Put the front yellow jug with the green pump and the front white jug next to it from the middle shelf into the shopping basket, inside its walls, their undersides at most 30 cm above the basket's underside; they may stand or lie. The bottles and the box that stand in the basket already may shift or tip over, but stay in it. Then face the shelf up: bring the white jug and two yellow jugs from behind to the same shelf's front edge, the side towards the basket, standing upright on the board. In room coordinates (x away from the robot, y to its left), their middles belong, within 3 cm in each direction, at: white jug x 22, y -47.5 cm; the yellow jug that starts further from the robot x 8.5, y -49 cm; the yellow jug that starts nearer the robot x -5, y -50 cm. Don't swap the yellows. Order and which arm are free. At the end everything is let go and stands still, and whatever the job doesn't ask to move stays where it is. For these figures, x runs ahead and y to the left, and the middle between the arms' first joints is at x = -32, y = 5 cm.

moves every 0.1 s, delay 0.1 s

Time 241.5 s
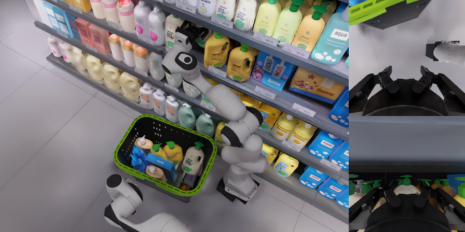C556 R533749569553472580583500444074e578794433 L437888364503600495574495433085e524800290

R499500497
R500500497
R501500497
R501500497
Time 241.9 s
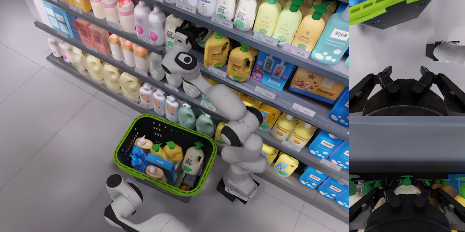C556 R533748569553471580583500445074e578794433 L437888364503600495574495433085e524800290

R501500497
R501500497
R501500497
R501500498
R501500497
R501500498
R501500498
R501500498
R501500498
R501501498
R501501498
R502501499
R502501499
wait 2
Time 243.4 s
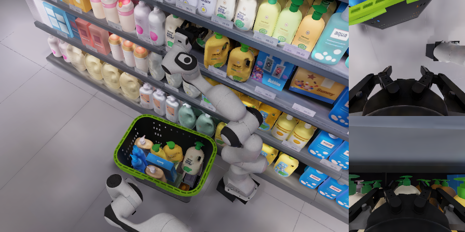C556 R533748568553471579583500444074e578794433 L437888364503600495574495433085e524800290

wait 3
R503501505
R506501510
R512501520
R517501528
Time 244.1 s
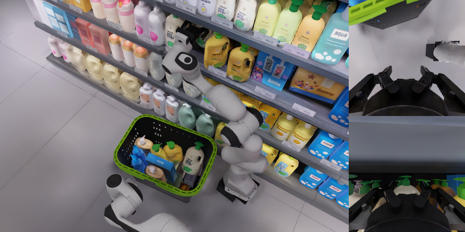C556 R535748569554471579582500443074e578794433 L437888364503600495574495433085e524800290

R513501527
R512501531
R509501532500497501500
R508500531500496501500
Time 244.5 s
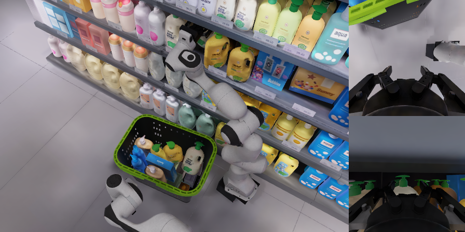C556 R540749574555470578581499442074e579794435 L437888364503600495574495433085e524800290

R505499528500496501500
R504497526500496502500
R503496523500496502500
R502496522500496502500
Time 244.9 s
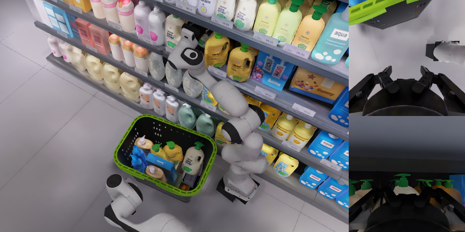C556 R542750578555470578581498442074e580794437 L437888364503600495574495433085e524800290

R501496519500496502500
R499496517500497502500
R498496515500497502500
R497496514500497502500
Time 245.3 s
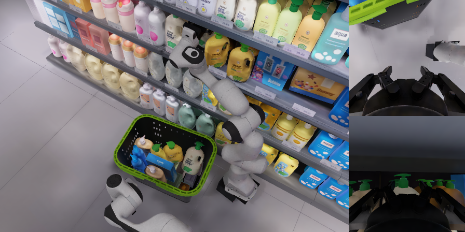C556 R543750579555470578582499442074e581794439 L437888364503600495574495433085e524800290

R497497514500497502494
R497497514500497501494
R497499513500497502494
R498502512499498502500
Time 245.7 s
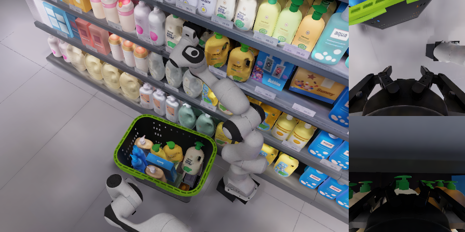C556 R543748581554470579582499443068e581794440 L437888364503600495574495433085e524800290

R499503508
R499502504
hold
R499499496
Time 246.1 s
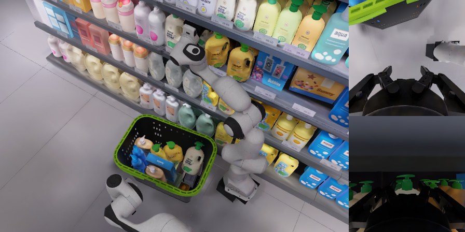C556 R543749584553472580583501445068e582795444 L437888364503600495574495433085e524800290

R499499495
R500499496
R501500496500501499460
R502500496500501499460
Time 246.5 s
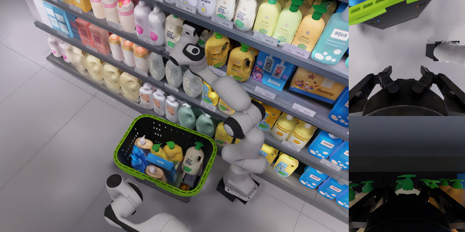C556 R542749584553472580584501445067e582795444 L437888364503600495574495433085e524800290

R502500496500501499460
R502500497500501499466
R502500497500501499482
R502500497500501499488
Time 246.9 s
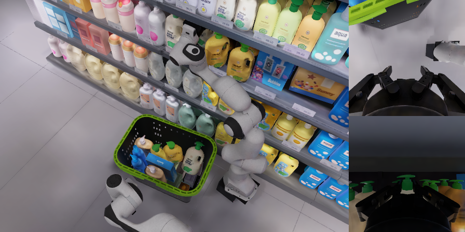C556 R542749584553472580583500445029e582795444 L437888364503600495574495433085e524800290

R501500497500501499488
R501500497500501499488
R502500498
R502500498
R502500498
hold
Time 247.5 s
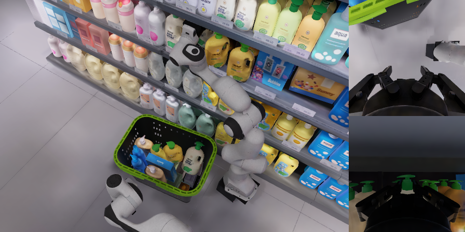C556 R542749583553471580583500445029e582795443 L437888364503600495574495433085e524800290

R501496499
R501493500
R501491500
R501488500
R501488500
R501488500
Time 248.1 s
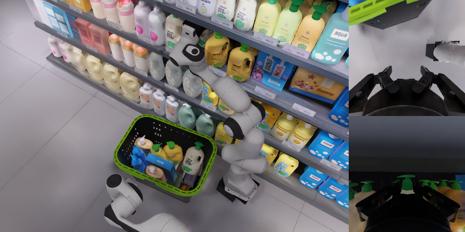C556 R542749583553471579583499444029e582795443 L437888364503600495574495433085e524800290

R501488500
R501488500
R500489500
R500489501
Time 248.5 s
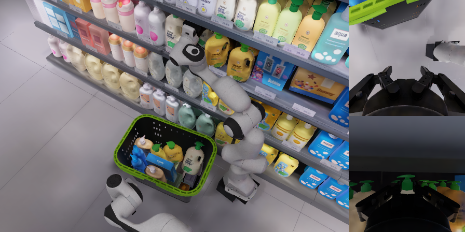C556 R543748583554471579582498443029e582795443 L437888364503600495574495433085e524800290

R500490501
R499493502
R499497503
R498500503
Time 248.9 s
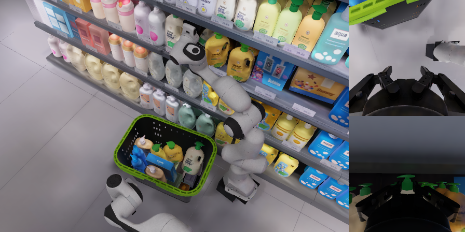C556 R543745582554471579582499443029e582795444 L437888364503600495574495433085e524800290

R498502503
R498501501
hold
R499499499
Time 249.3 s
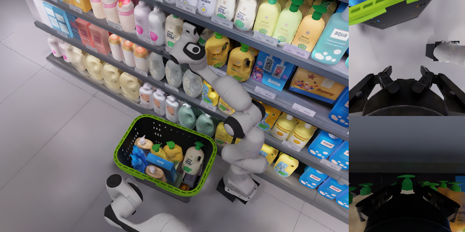C556 R543746583554472580583500444029e583795444 L437888364503600495574495433085e524800290

R499498498
R500498499
R500498499
R501498499
hold
R498499494501499499490
R495499490
R491499480501498499490
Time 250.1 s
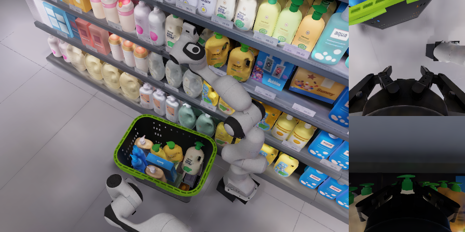C556 R542746583553472580583500444029e582795444 L437888364503600495574495433085e524800290

R487499471501497500490
R484500461501497500490
R484502453501498499490
R485503450502498499490
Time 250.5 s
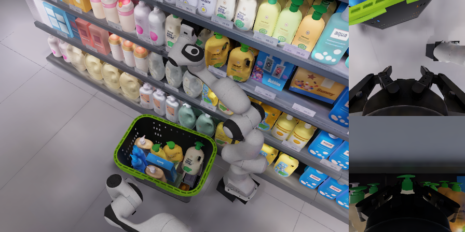C556 R536745577549473583586500449029e580794438 L437888364503600495574495433085e524800290

R487504451
R495505463502499500490
R498506470
R501507476501499501490
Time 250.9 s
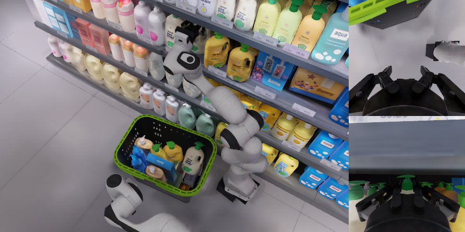C556 R529744565546471584587498451029e577795428 L437888364503600495574495433085e524800290

R503507482
R503507484
R503506484
R505506488
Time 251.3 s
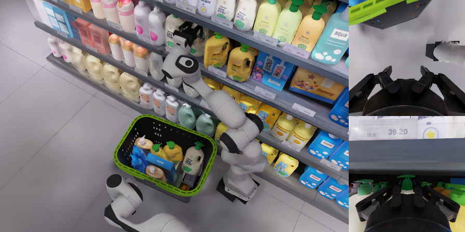C556 R527744561545470584588498452029e576795424 L437888364503600495574495433085e524800290

R508507490
R511507493
R512509494
R512511495
